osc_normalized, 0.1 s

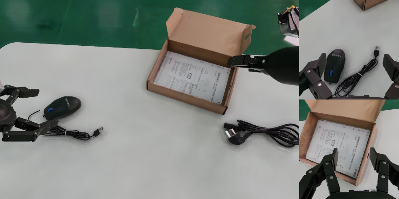R 632 -217 142, 59 24 -77, 0 -96 -30, 58. L 506 256 135, 52 -58 -63, -77 -64 -4, 95. Camera 245 -3 647, 49 3 -87, 3 -100 -2

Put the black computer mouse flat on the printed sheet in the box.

[0.055, -0.026, -0.057, -0.040, 0.043, -0.089, 0.11, 0.051, 0.055, -0.064, 0.046, 0.000, 0.033, -1.00]
